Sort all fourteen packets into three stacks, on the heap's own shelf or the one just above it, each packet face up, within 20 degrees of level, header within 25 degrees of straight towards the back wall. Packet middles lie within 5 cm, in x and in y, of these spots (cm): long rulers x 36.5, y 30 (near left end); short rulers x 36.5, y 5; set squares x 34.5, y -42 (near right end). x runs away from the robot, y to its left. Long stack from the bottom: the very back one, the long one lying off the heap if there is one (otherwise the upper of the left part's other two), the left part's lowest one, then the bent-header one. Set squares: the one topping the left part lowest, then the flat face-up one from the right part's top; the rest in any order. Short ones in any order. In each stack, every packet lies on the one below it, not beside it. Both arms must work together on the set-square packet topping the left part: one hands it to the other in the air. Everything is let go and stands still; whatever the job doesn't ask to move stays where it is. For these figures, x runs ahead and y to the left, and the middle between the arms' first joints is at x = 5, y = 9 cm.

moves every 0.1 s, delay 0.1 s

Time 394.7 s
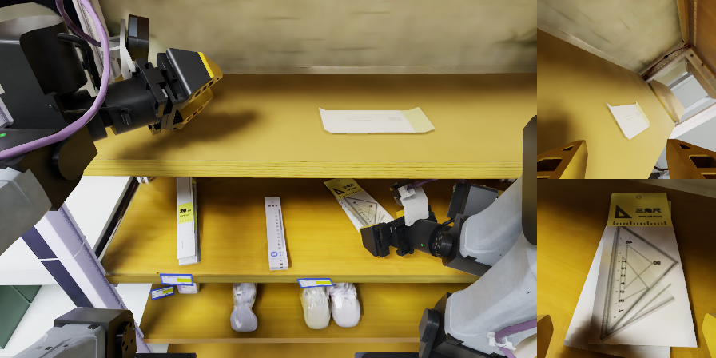C541 R557627360460552576589503545092 L480545351580502560539423450046

R507492509501504499500
R506493508501503499500
R504495505
R502496503
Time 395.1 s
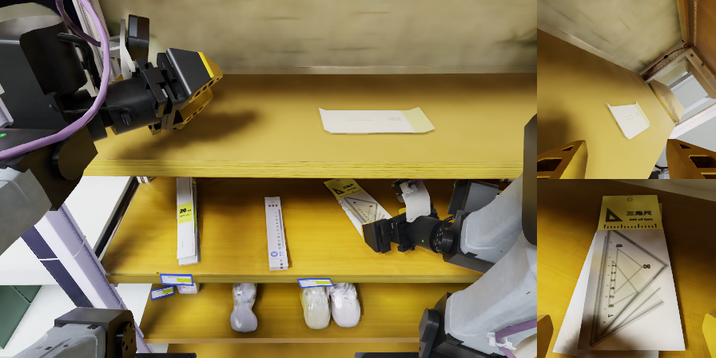C541 R559626362462552577590503542092 L480545351580502560539423450046

R500497501
R500497501
R499498501
hold
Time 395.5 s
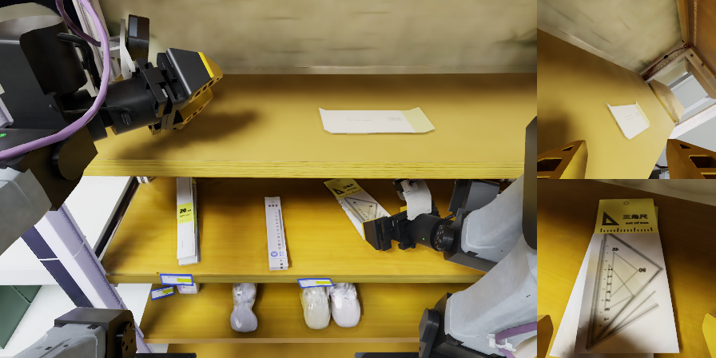C541 R559625362463552577591503542092 L480545351580502560539423450046

hold
hold
hold
R498500505501500500494
R496501510501500500494
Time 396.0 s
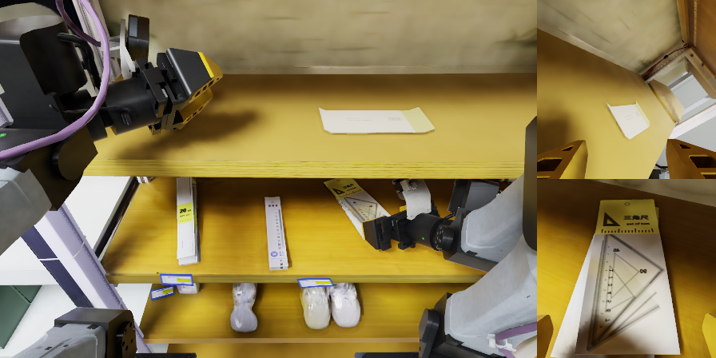C541 R559625363463552577591503542091 L480545351580502560539423450046

R495504513
R498506513
R500506511
R502504508503502498500
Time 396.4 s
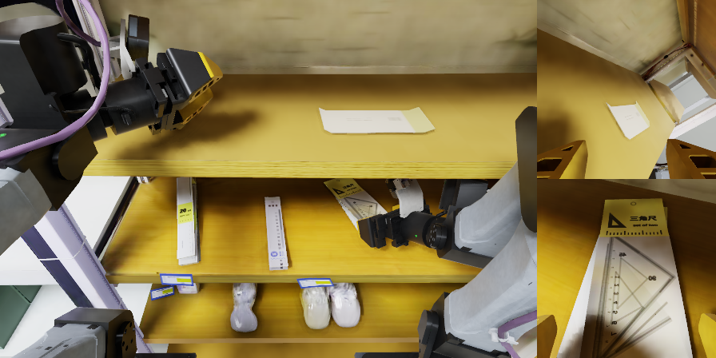C541 R556627365461553576590504543087 L480545351580502560539423450046

R503505507503502498500
R503506505503501499500
R502508503
R501508502
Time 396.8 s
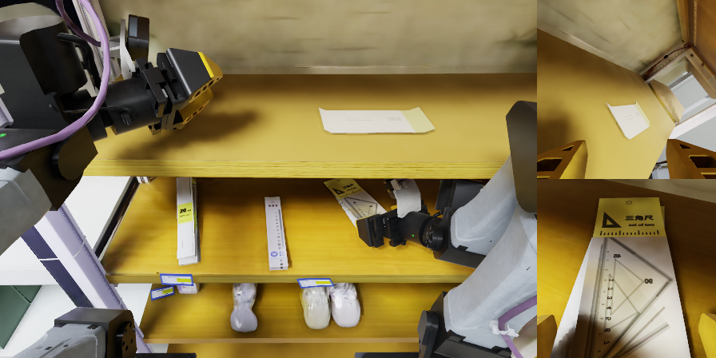C541 R557628366462552576591503542087 L480545351580502560539423450046

R501505501
R501504500
R500503499
R500504498
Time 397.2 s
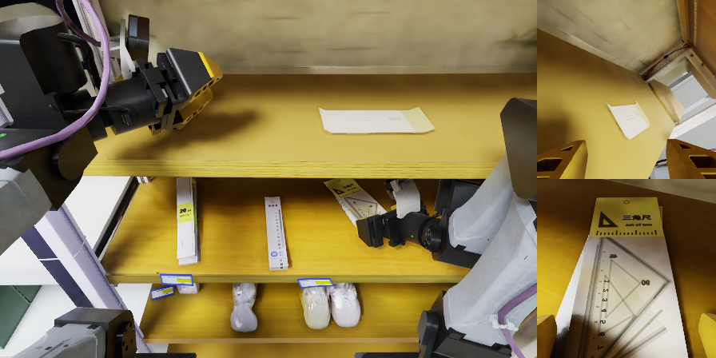C541 R557629367463551577591502542087 L480545351580502560539423450046

R500505497
R500506497
R500505496
R499504496
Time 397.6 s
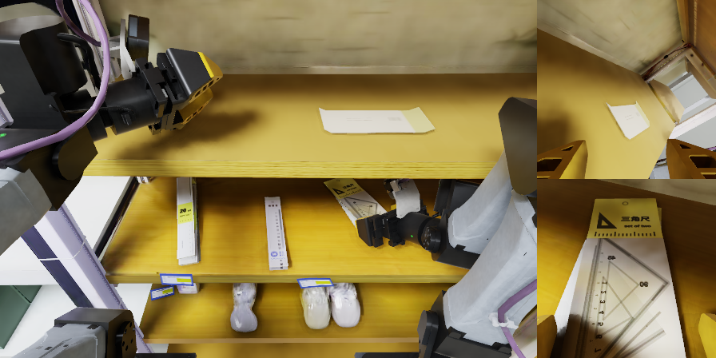C541 R557629368463551578591502542087 L480545351580502560539423450046

R499502497
R499501498
hold
hold
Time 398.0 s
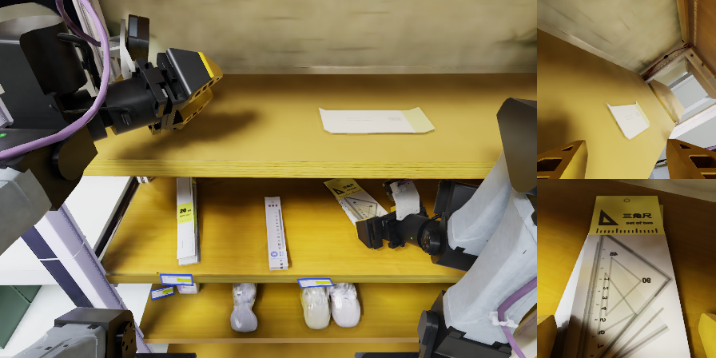C541 R557630367463551578591502542087 L480545351580502560539423450046

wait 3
R500501499499500500480
R500501499499500500480
R500501499499500500489
R500500499499500500493
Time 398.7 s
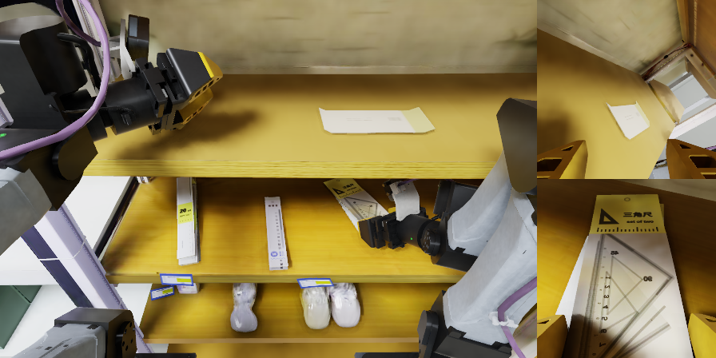C541 R557630367463551578591502542074 L480545351580502560539423450046

R500500499499500500494
R500501499499500500494
R500501499499500500504
hold
R499494499501500501500
R499488499503500501500
R499483500505500502500
R499479501506500503500
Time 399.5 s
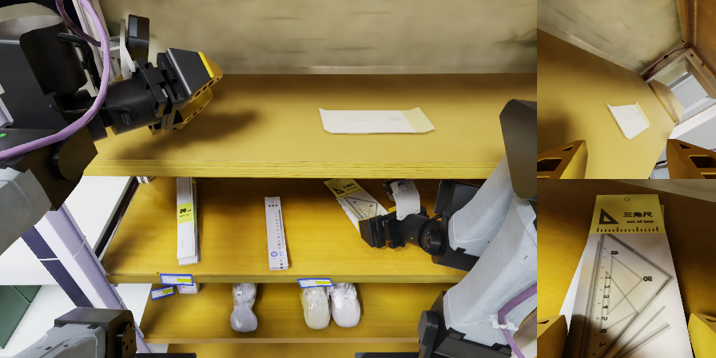C541 R557629366463551578591502542073 L480545351580502560539423450046

R499484501505500503500
R499489500504499503500
R499494499502499502500
R499496500
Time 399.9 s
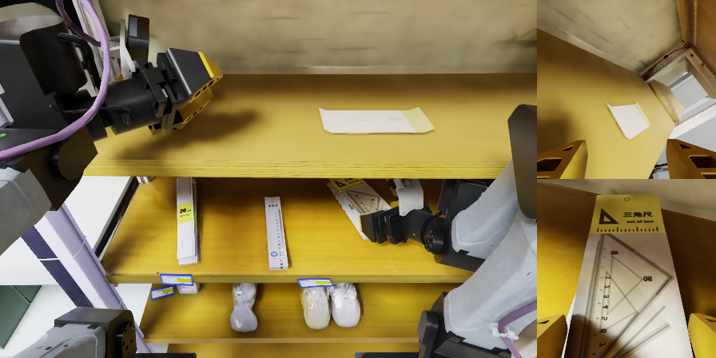C541 R557625367463548580591501542073 L480545351580502560539423450046

R498495501
R499494501503499501500
R499494501503499501500
R499494502503499501500
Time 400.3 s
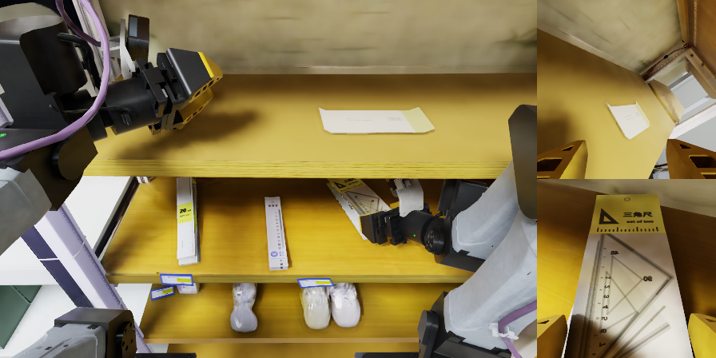C541 R557625366462548579591503542073 L480545351580502560539423450046

R500495503
R501495503
R501496503
R501498502
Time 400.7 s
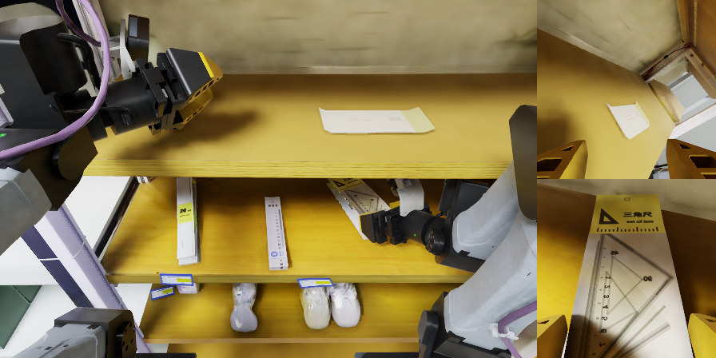C541 R556624366461546580590503543073 L480545351580502560539423450046

R501499501
hold
hold
hold
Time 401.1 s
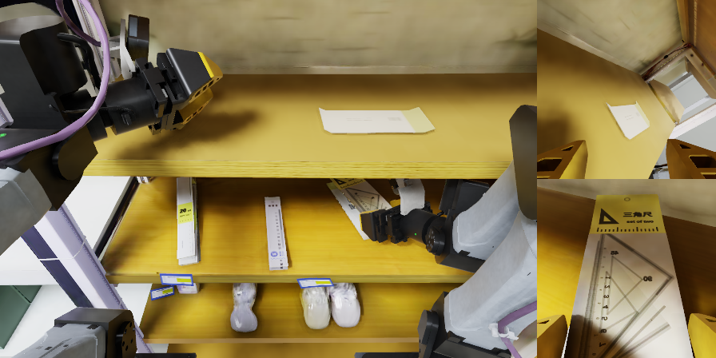C541 R557624367461545580590502543073 L480545351580502560539423450046

hold
R502499498501501500500
R503498496502501501500
R505494492504502502500
R506490491505502503500
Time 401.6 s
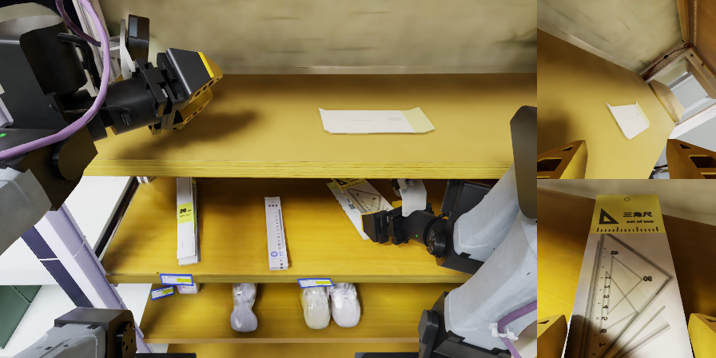C541 R557624366462545581591502542073 L480545351580502560539423450046

R509483487509502503500 L509495495498500501500
R511478485511503503500 L518490491496499502500
R515478484511505503500 L525488481493499505500
R517479487510505502500 L525487474492497507500
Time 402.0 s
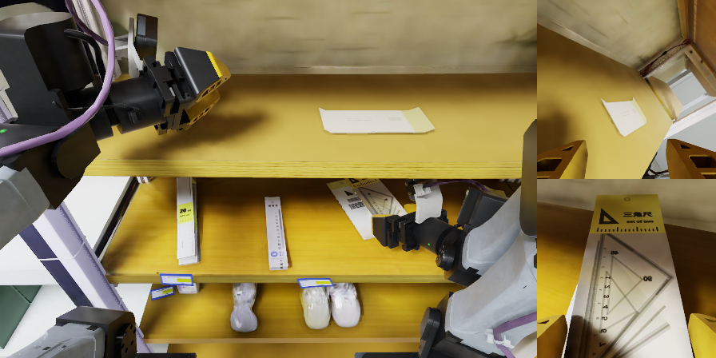C541 R562620361466537586593502536073 L485543349582504557538422451046

R517483490508505501500 L519494475491494507500
R523488494504507500500 L513505473489493509500
R529493496500509500500 L508513473488492511500
R529497498498509500500 L504514476488491511500
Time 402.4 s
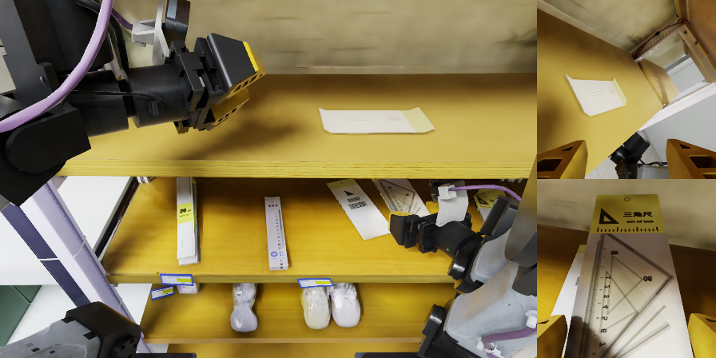C541 R569615358473529592596500529073 L494539339584510553539421453046

R533500496496509501500 L500516479489491512500
R537501494497509500500 L499520483489490512500
R538502492497509500500 L498521484489490512500
R537503491496508500500 L502526487490489513500
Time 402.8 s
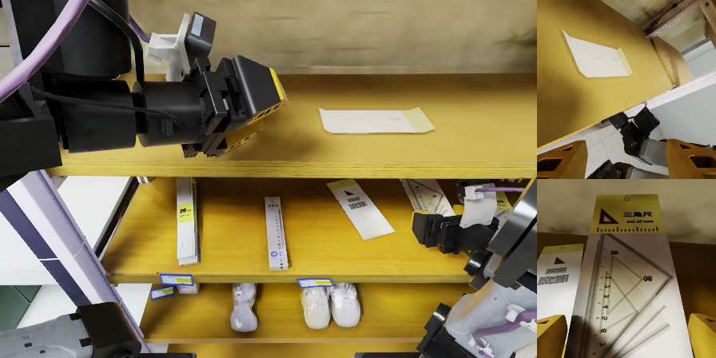C541 R582613356488530595599500513073 L500544327582527550549422462046

R536505491495507501500 L506530491490488514500
R535505491495507501500 L511534496491487515500
R532506491495507502500 L514538501492486515540
R530505491495506502500 L515536502494485514540
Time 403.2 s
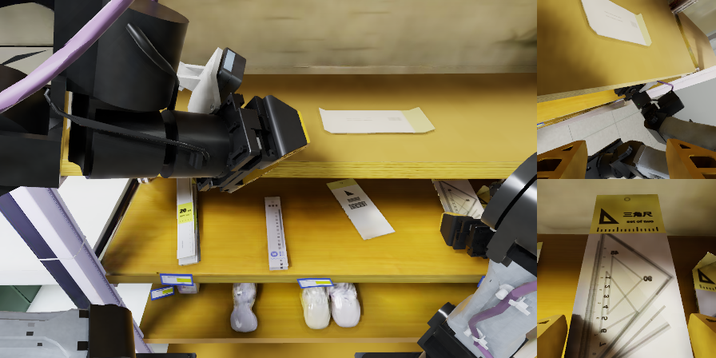C541 R595613353500531595600499501073 L505553320576542549560426470055

R530504491495506502500 L515534502496486512529
R520504494496504502500 L508523503498488509509
R516504494496503502500 L508524504499488508505
R516505492496503503500 L510529502499488509500
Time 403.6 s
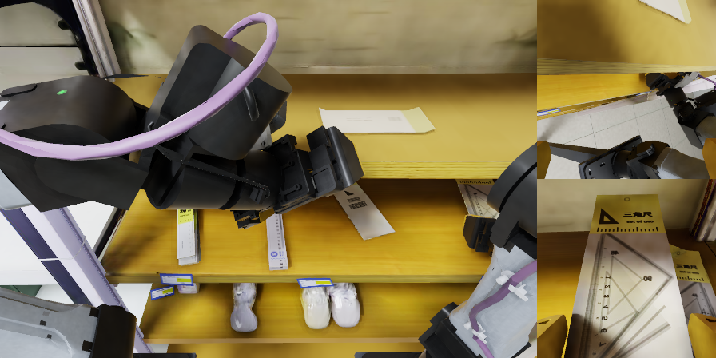C541 R605613350508533594600498492073 L512564319565555552572434479092

R523503490496505503500 L514535499499489510500
R517503494497503502500 L510528501500491508500
R513505495496502503500 L509531502500490508500
R513507494496502503500 L509532502501489508500
